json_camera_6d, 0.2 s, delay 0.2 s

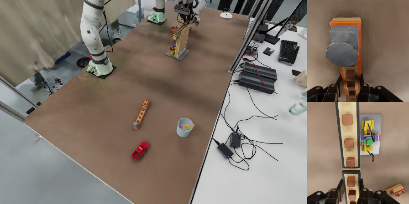R 275 -663 1148, 16 37 92, -82 -47 33, 31. L 331 -827 1597, -49 49 72, -2 82 -57, 32. Camera 850, -1 -58 -82
{"right": {"position": [0.275, -0.663, 1.148], "rotation": [-0.554, 0.802, -0.224, -0.817, -0.471, 0.334], "gripper": 0.031}, "left": {"position": [0.331, -0.827, 1.597], "rotation": [0.872, 0.291, 0.393, -0.015, 0.820, -0.573], "gripper": 0.032}}

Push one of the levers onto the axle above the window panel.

{"right": {"position": [0.274, -0.658, 1.154], "rotation": [-0.548, 0.810, -0.210, -0.817, -0.465, 0.341], "gripper": 0.000}, "left": {"position": [0.331, -0.828, 1.596], "rotation": [0.872, 0.292, 0.392, -0.017, 0.820, -0.572], "gripper": 0.000}}
